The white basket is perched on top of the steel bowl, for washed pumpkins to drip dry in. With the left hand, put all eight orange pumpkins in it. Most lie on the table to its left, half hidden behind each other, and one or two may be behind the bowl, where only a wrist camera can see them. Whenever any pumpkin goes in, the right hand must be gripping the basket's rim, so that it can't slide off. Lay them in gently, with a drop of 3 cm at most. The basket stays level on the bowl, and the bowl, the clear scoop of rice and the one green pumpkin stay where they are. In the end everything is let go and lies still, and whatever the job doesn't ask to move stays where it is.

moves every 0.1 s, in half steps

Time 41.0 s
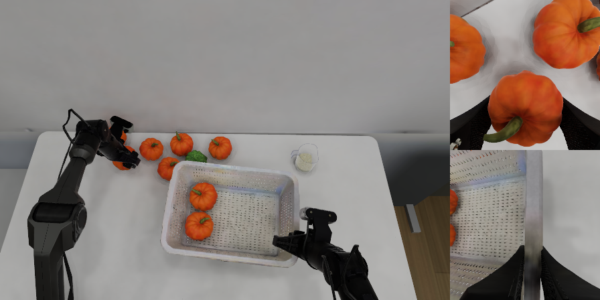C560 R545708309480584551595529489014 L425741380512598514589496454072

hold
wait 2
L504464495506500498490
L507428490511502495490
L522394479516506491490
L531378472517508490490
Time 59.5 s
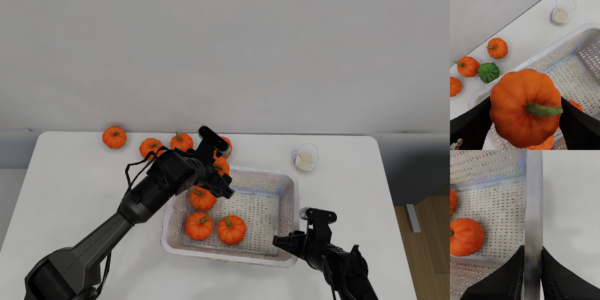C560 R545708309480584551595529489014 L498685341530586541576504436071

L545566484496504508490
L540570490494502509490
L538578492495502511490
L543590491494502512490
L535572494497502510490
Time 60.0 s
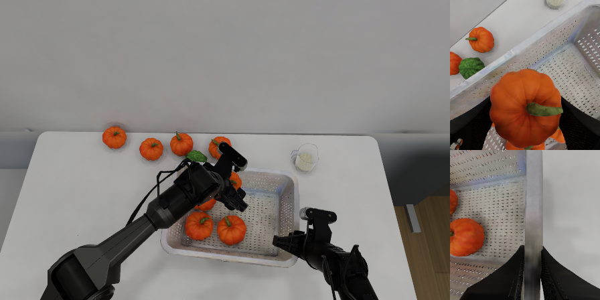C560 R545708309480584551595529489014 L505699338525590536574506434071

L530576498495502511490
L526576501495502511490
L527576503494502512490
L526568501494502509490
L521556502496502508490
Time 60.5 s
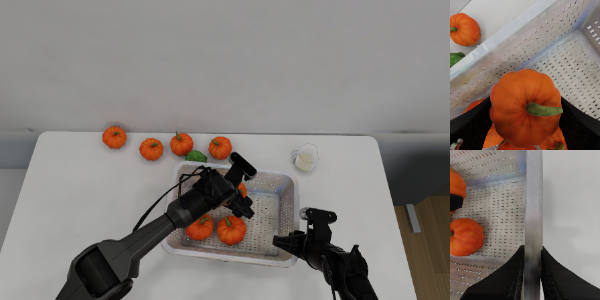C560 R545708309480584551595529489014 L509712338520593531573507432071

L514548499496502508490
L512540499496500508490
L509536498496500508490
L508534497498500507490
L508532497498502507490
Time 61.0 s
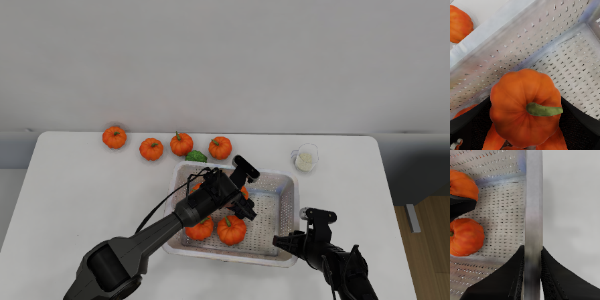C560 R545708309480584551595529489014 L510717338517594529573508432071

L508532497498502507490
L508532497498502507490
L506528495498502507490
L506522495
L506518495
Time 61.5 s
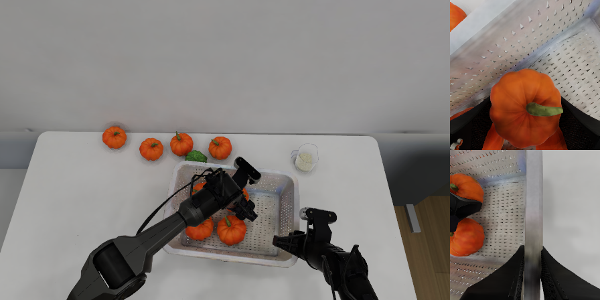C560 R545708309480584551595529489014 L510720338515595527573508432071

L505514496
L505514496
L505514496
L503512498
L502508499
